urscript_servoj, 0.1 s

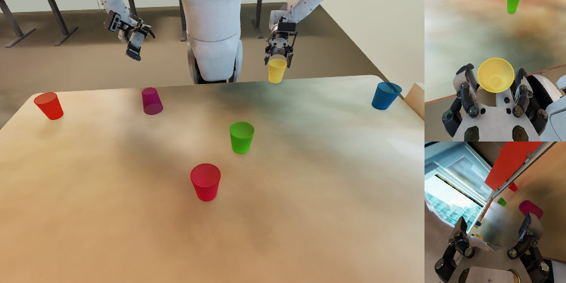R joints -162 -38 80 -108 -54 -35 -75, 97 -259 196, 91 40 14, 36 -54 -76, 119. L joints 96 -24 10 -106 11 44 83, 65 276 79, 90 -20 -39, -22 -98 0, 84. Camera 992 1 552, -71 -1 -70, 2 100 -3
servoj([-2.8311, -0.6700, 1.3982, -1.8830, -0.9401, -0.6103, -1.3107]) # right
rq_move(3) # right
servoj([1.6711, -0.4216, 0.1829, -1.8498, 0.1978, 0.7610, 1.4568]) # left
rq_move(77) # left

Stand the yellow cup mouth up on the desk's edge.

rq_move(1) # right
servoj([1.6755, -0.4240, 0.1827, -1.8430, 0.1962, 0.7574, 1.4619]) # left
rq_move(1) # left
